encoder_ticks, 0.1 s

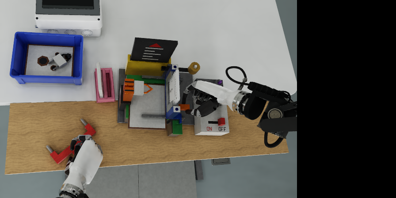R joints 86 -22 -31 101 -17 -29 -18, 330 -22 118, -34 85 -39, 94 30 -15, 16, tips -109 118 150, -123 161 166, -106 114 121, -122 112 104, -143 110 95. L joints 36 7 -78 -96 -133 18 -3, 228 268 10, 26 21 -94, 64 -77 0, 53, tips 47 102 187, 50 188 197, 52 125 145, 71 129 131, 93 133 126. Camera 153 203 774, 29 -17 -94, -4 -98 17
3025,1793,1695,3196,1858,1716,1842,16,-109,118,150,-123,161,166,-106,114,121,-122,112,104,-143,110,95,2462,2127,1160,956,536,2256,2016,53,47,102,187,50,188,197,52,125,145,71,129,131,93,133,126

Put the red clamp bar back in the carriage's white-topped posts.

3025,1793,1695,3196,1858,1716,1842,0,-110,118,150,-123,160,166,-106,114,121,-122,112,104,-143,110,95,2462,2127,1161,956,536,2255,2017,16,48,107,187,51,181,197,52,125,145,71,129,131,93,133,126
